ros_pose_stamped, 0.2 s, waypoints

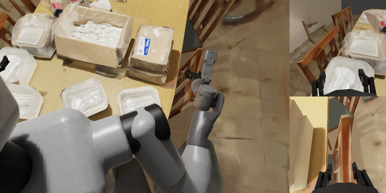R 229 -588 118, 67 -40 -63, -54 -84 -4, 42. L 570 222 154, 95 -15 -28, -15 -99 0, 72. Camera -73 -184 858, 34 -18 -92, -37 -93 5
right_pose: {position: {x: 0.2294, y: -0.5880, z: 0.1185}, orientation: {x: 0.864, y: -0.265, z: 0.417, w: 0.102}}
right_gripper: {position: 0.0417}
left_pose: {position: {x: 0.5703, y: 0.2220, z: 0.1541}, orientation: {x: 0.797, y: -0.061, z: 0.599, w: 0.046}}
left_gripper: {position: 0.0724}

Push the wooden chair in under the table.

right_pose: {position: {x: 0.2545, y: -0.5799, z: 0.1195}, orientation: {x: 0.869, y: -0.244, z: 0.422, w: 0.077}}
right_gripper: {position: 0.0000}
